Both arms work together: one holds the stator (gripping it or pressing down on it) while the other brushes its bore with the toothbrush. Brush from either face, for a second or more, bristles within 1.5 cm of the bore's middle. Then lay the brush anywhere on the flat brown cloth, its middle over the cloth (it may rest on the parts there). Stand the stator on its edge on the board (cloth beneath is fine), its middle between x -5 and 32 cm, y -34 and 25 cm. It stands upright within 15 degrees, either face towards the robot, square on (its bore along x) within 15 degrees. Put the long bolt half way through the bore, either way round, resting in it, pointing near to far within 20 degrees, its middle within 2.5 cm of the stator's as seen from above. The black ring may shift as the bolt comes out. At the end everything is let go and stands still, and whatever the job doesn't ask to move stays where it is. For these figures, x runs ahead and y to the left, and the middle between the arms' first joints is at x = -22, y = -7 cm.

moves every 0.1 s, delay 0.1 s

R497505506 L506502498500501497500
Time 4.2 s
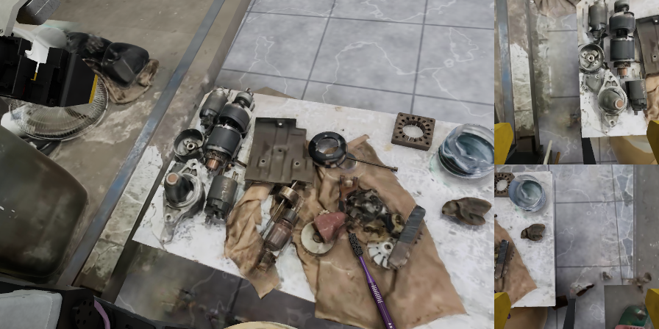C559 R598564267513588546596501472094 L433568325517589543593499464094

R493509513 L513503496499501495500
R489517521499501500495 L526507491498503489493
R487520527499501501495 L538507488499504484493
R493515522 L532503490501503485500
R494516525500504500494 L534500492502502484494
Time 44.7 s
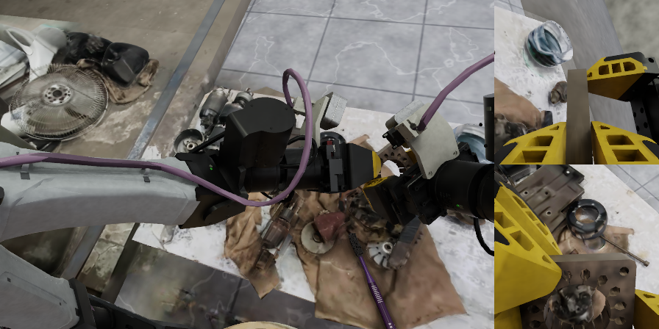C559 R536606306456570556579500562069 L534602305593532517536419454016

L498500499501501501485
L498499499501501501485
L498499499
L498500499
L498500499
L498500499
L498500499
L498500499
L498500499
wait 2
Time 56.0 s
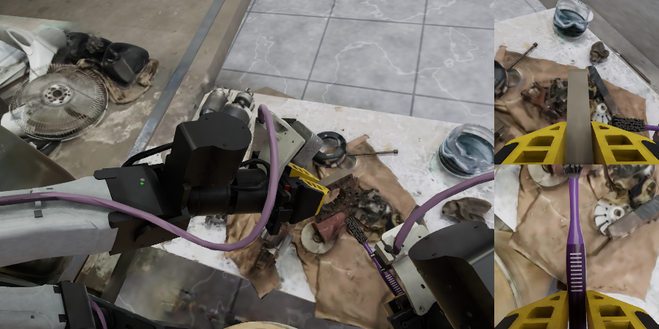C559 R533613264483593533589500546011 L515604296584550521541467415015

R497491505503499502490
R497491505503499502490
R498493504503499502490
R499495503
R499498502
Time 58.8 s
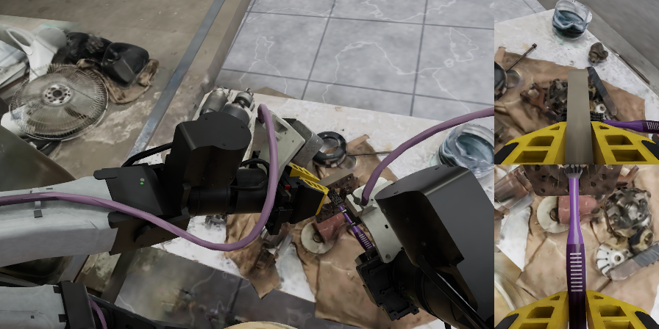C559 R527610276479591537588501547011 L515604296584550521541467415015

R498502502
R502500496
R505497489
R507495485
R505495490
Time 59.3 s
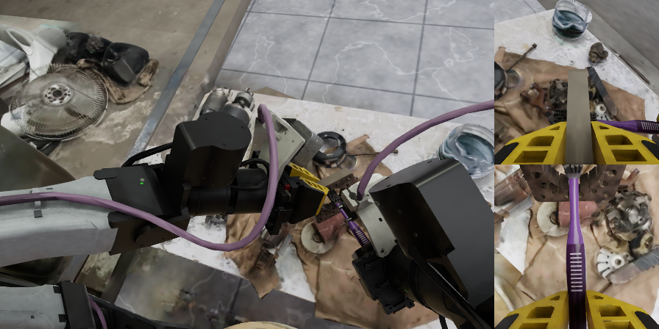C559 R526610277480591536588501547011 L515604296584549521541467415015

R501498497 L499502500
R497500505 L499503500
R495500509 L499503500
R497500504 L499503500
R501500496 L499503500
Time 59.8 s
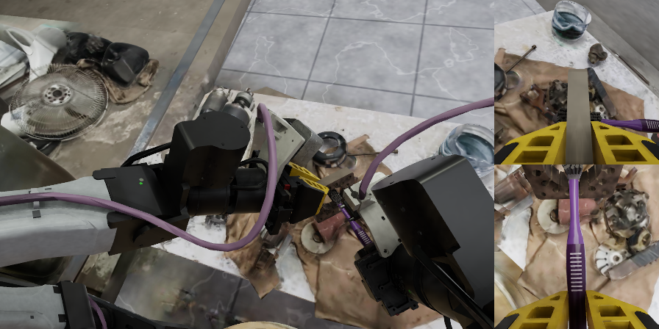C559 R526609277480591536588501547011 L515603296585549521541467415015

R504501490 L499503500
R506501486 L499503500
R503501491 L499503500
R500501498 L499503500
R497502505 L499503500
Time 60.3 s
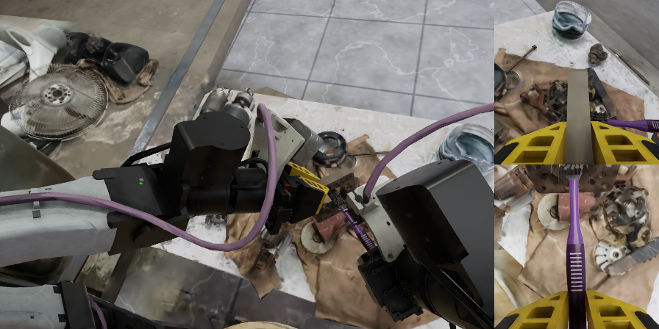C559 R527609276480591536588501547011 L515603296585549521541467415015

R495501508 L499503500
R495501509 L500502500
R497500505
R500499500
R502499496
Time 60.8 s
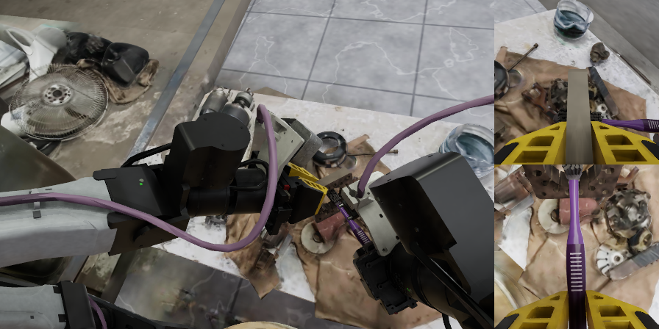C559 R526609277480592535588501547011 L515604296584550522541467415015

R502499496
R502499496
R502499496
R502499496
R501499497
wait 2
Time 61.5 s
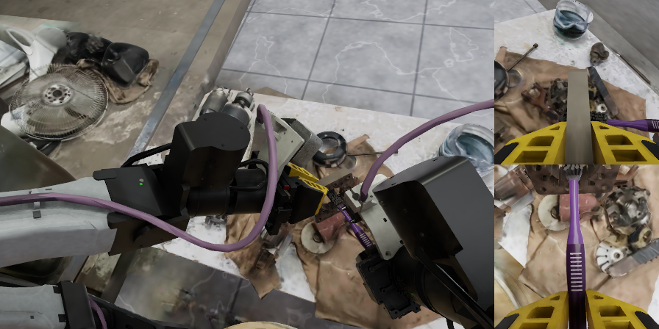C559 R527609276480592535588501547011 L515604296584550521541467415015

hold
hold
R501504497
R503507493
R509509482
R513509473
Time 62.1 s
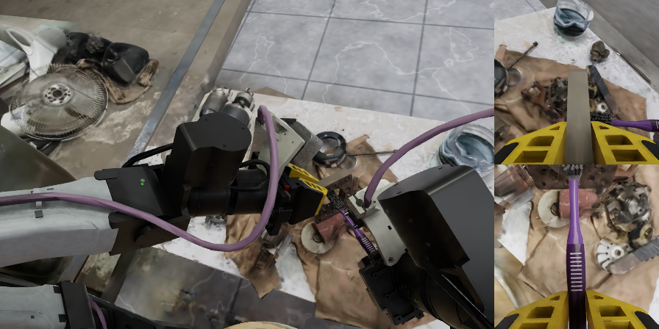C559 R527610274480591535588501547011 L515605296584550521541467415015

R516513474499492499490 L504496505501502499490
R516518479498485499490 L508494511503504498490
R513522487497481497490 L517492523506508498490
R509522492496480498490 L522490532508513498490
R502515495497483499490 L519488525508512497490
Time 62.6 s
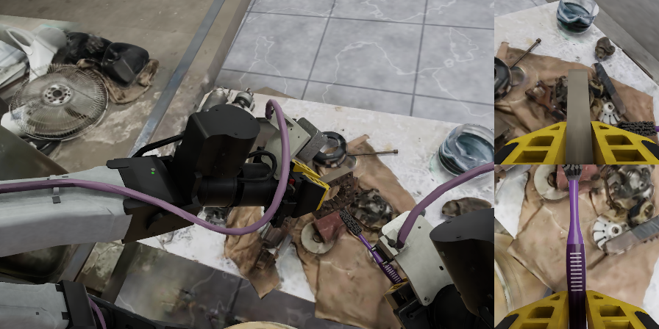C559 R534613267476591535583500555011 L517607301583553519540468414015

R500512497497485499490 L520488523509515497490
R500514496497486499490 L521490521509518497490
R502517495496486499490 L525492526509520498490
R503519495495486499490 L524493531510520498490
R503519495494485499490 L523493530510521499490
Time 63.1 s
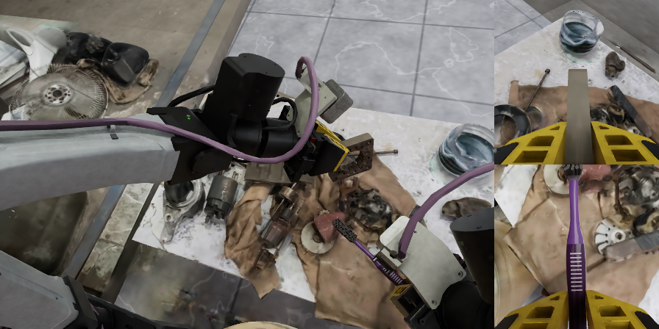C559 R534615267471590533573499568011 L526606314585551512528475407015

R502518495495485499490 L522493524509521499490
R502519494495485499490 L522495522509521499490
R502519493495484500490 L520497522508522500490
R502518493494486500490 L516499517506519500490
R502518493494485500490 L515499518506519500490
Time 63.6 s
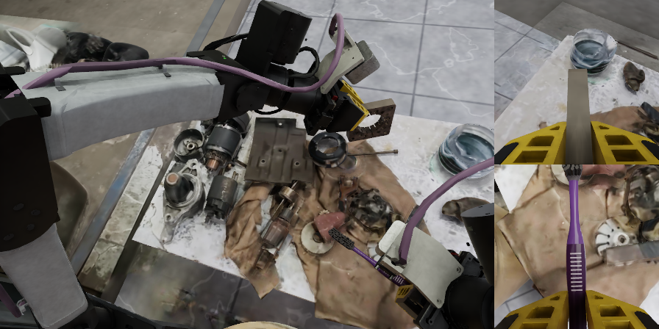C559 R536619268468590528563498578011 L536604329586551502510487401015

R502519492494484500490 L514500518505520501490
R501518492494486500490 L514500515504519500490
R502519492494484501490 L511502513504518500490
R502520491494483501490 L507505509502517501490
R504522491494481501490 L508509507501516501490
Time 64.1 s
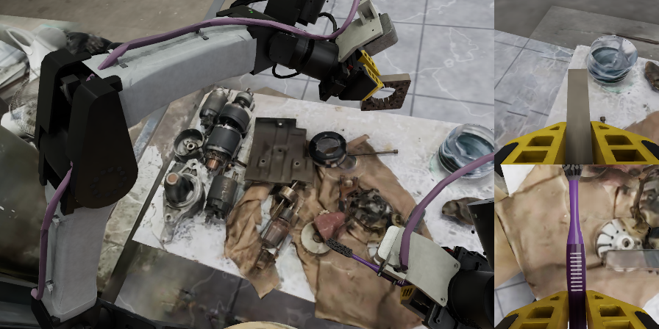C559 R537622268465591523550497587011 L543604341586551493493498400015

R503523491494480501490 L507513506500515501490
R502524490495480501490 L502525500498513502490
R501524490495481502490 L500533497497511502490
R500518490495485502490 L496528492495509502490
R499519489494489502490 L496526490495507500490
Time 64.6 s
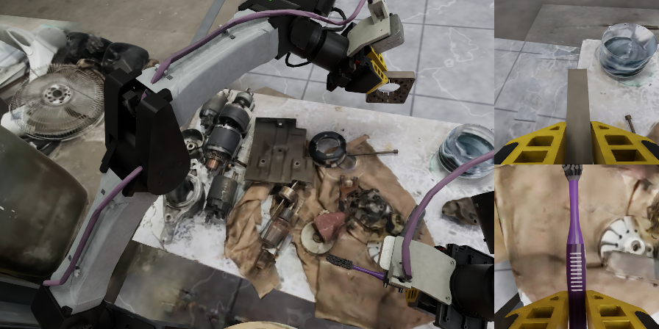C559 R539628269463592516532497595011 L548611348583554487483503402015

R498520488493492502490 L497519490496506498490
R498521488493494502490 L498516491497506496490
R499520487492495502490 L498509493498505496490
R499518488493496503490 L500502494499505494490
R499517488493497503490 L500501495499505494490
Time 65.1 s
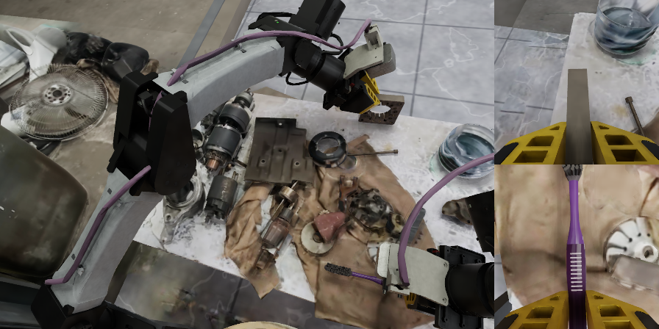C559 R539632269462592513524496597011 L546622346581557484481499402015

R499518487492497503490 L500502494498505495490
R498517487492497503490 L500501494498505495490
R498517487492498502490 L499502494498505495490
R498517486492499502490 L499506493497505496490
R498517486492499502490 L498509492496504496490
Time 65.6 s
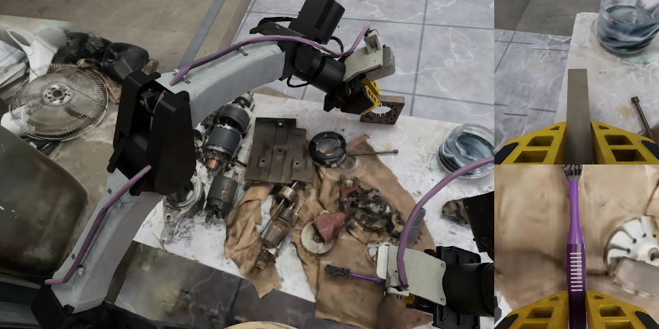C559 R539635269462591513522495598011 L547624347582556485480502402015

R498515486491499502490 L498506492496504496490
R498513486491499502490 L498505492496504497490
R498511486491499502490 L497502492496504498490
R498510486492499502490 L497502492496503499490
R498510485491499502490 L497502492496503499490
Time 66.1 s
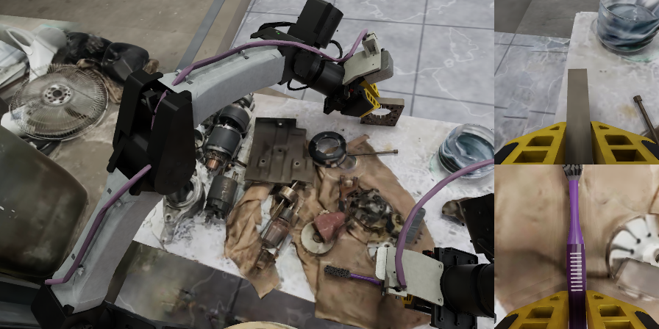C559 R539637269462591513522495598011 L547625347583554484480502402015

R498510485491499502490 L497502492496503499490
R498509486492499502490 L497502492496503499490
R499505489494499502490 L497501493497503499490
R500503491496500501490 L497501495
R501502494 L498501496
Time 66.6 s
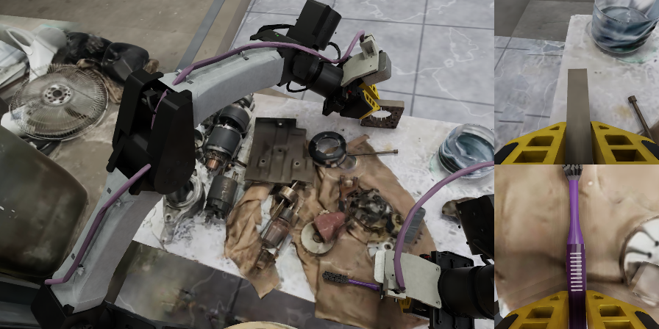C559 R538639267459591509521500598011 L547626346583552481477501403015

R501502496 L498501497
R502501498 L498500498
R502501498 L498500498
R502501499 L498500498
R502501499 L498500498
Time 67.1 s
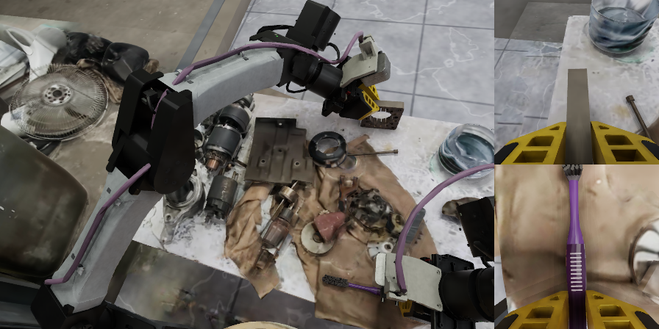C559 R538639266458591507521502598011 L547626345583551480476501403015

R502501499 L498501498
R502501500
R502501500
R502501500
R502501500
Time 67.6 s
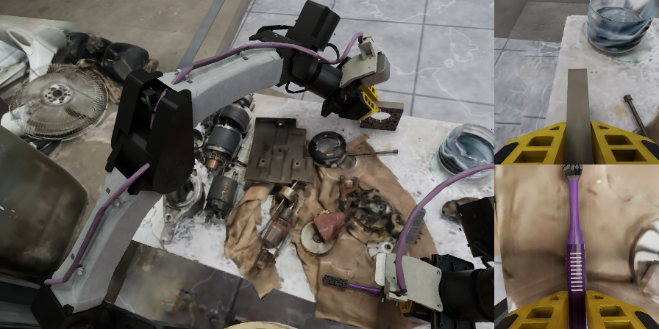C559 R538639266458591507521502598011 L546626345583551479476500403015

hold
hold
hold
hold
R501501500500500499507 L500503502
L500505502
